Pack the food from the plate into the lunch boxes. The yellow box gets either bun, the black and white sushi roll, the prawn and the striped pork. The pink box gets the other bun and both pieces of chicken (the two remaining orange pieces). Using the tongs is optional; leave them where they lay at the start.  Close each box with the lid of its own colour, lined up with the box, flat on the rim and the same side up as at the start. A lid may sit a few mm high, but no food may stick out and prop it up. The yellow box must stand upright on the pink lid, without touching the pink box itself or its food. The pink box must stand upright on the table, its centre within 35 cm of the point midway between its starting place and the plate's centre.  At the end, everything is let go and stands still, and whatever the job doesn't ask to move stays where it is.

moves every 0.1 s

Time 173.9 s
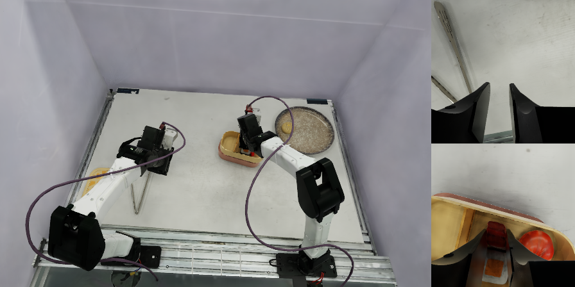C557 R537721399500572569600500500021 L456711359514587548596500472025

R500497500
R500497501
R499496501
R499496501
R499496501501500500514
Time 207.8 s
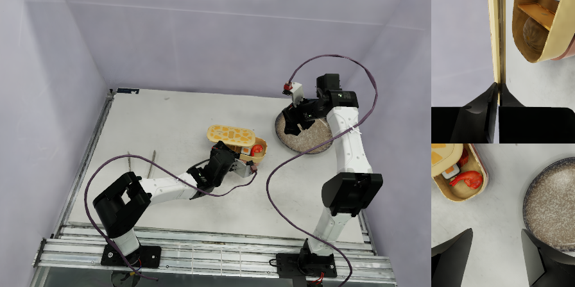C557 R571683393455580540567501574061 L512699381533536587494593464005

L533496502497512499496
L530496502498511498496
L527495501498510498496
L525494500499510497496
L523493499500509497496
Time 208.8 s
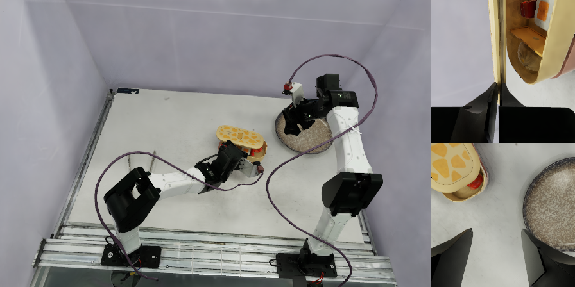C557 R571683393455580540567501574061 L519702383538542582486591461005

L516491498501507495496
L516490498501506495496
L515490498501506495496
L514490499501505495496
L510492499501504496496
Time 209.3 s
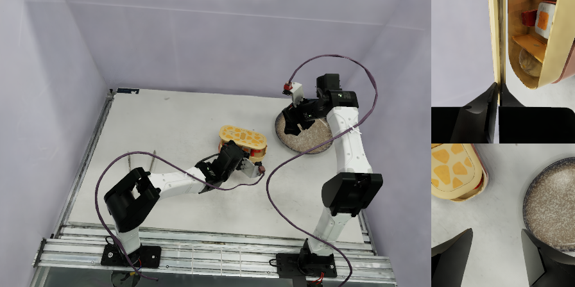C557 R571683393455580540567501574061 L522700383543541581486591461005

L506494500501502497496
L503496500
L501496501
L500497501
L499498501
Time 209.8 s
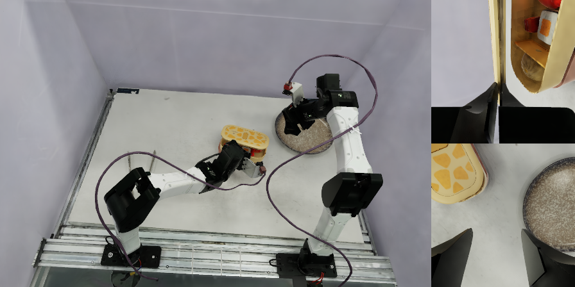C557 R571683393455580540567501574061 L523700383545540580487591461005

hold
hold
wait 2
L499505499501499499496
L499509498
L499513497
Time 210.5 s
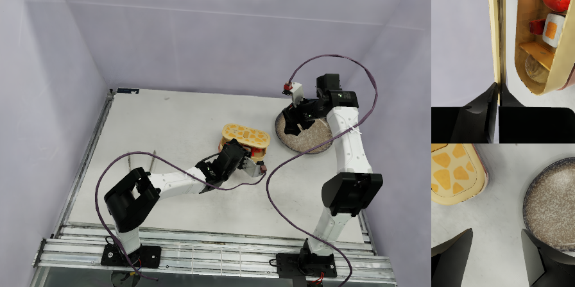C557 R571683393455580540567501574061 L524698383546537581490593463005

L497519496
L496524496
L494526497499498503496
L494524497499498503496
L494522497499498502496
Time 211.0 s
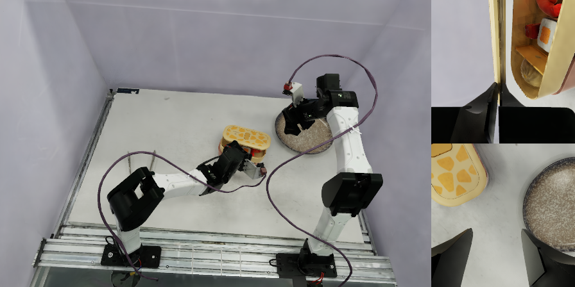C557 R571683393455580540567501574061 L525701383546536581491593464005

L494519497499499502496
L494516497
L494515497498499503496
L494515497498499503496
L494515497498499503496
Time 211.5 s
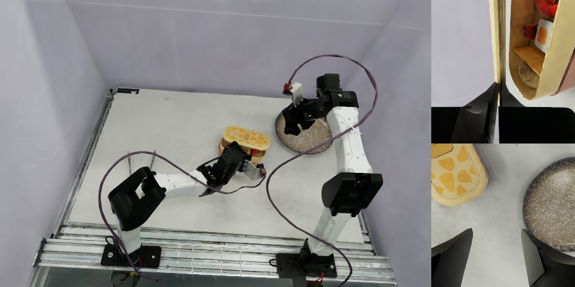C557 R571683393455580540567501574061 L525702383547535581491593465005

L494515498498499503496
L495511499498499503496
L497505500
hold
hold
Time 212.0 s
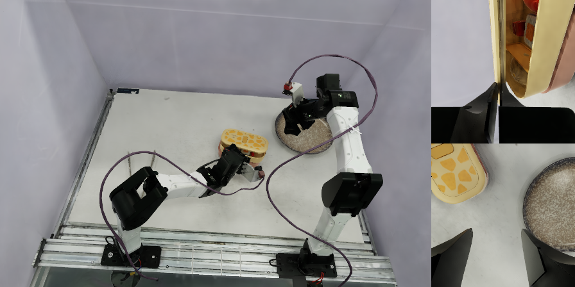C557 R571683393455580540567501574061 L524706382545538581489592463005

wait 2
L498500501
L496501502
L496501502500499500514
L496501502500499500506
L497508500499499501500
L496516499498500501500
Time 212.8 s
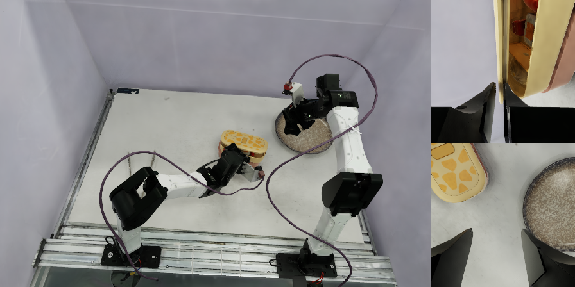C557 R571683393455580540567501574061 L523706382545538581489592463011

L497520499492499503500
L498522500488499504500
L499517501483499504500
L501510503481499503500
L501505503480499503500
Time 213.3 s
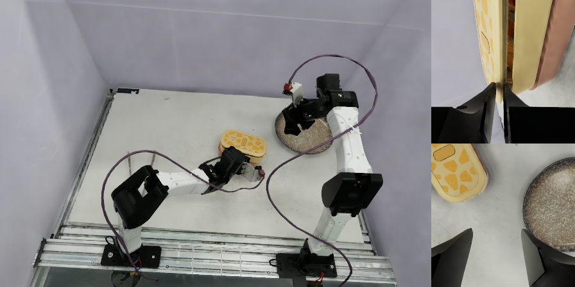C557 R571683393455580540567501574061 L523710382541549576486587452010

L500506501479499504500
L500508500479499505500
L500509500479499505500
L499510499483500504505
L498511498487500502505
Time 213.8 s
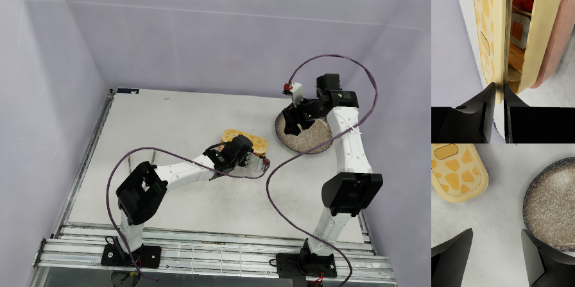C557 R571683393455580540567501574061 L524708384537563568484577438013

L497512493491501502500
L498511491493501501500
L500506490495501500500
L500504488496501500500
L499501487497501500500
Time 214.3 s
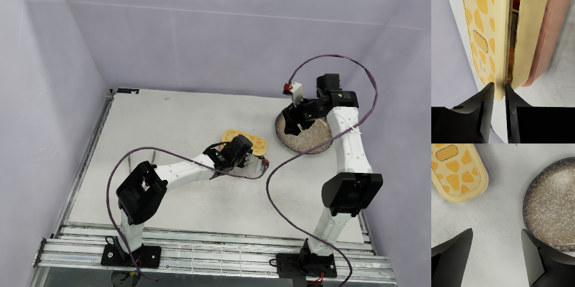C557 R571683393455580540567501574061 L523710383536566565483574435015

L498497484497502500500
L498489484497502500500
L498480486
L498478489
L499479492
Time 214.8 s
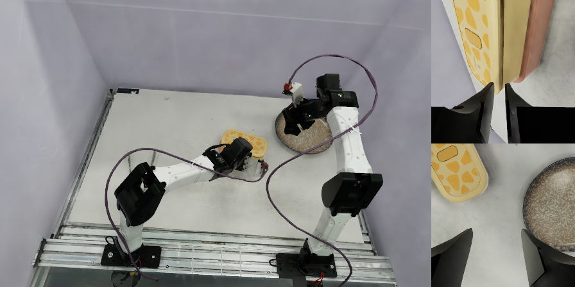C557 R571683393455580540567501574061 L522711380535569563481572433015

L501481494500501497500
L502482495500501497500
L503483496501501496500
L504487498500501497500
L503495499
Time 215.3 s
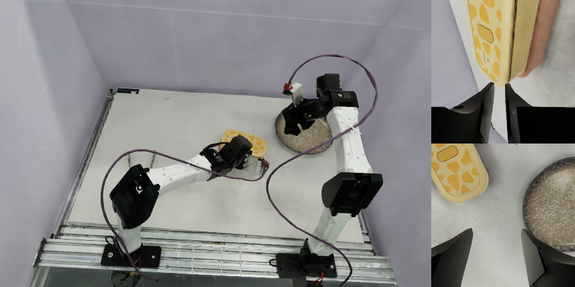C557 R571683393455580540567501574061 L522705379537567564483573434015

L502502499
L500506499
L499507499
L500506500
L500506500
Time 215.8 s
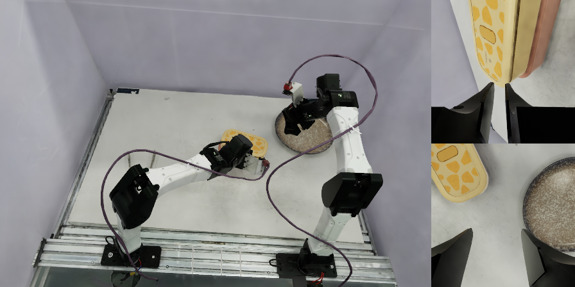C557 R571683393455580540567501574061 L523704379538567563483572433015

L499506500
L499506500
L499505500
L499505500
L510506505500500501485
L521506510500500501485
L531506514500500500492
L534504515
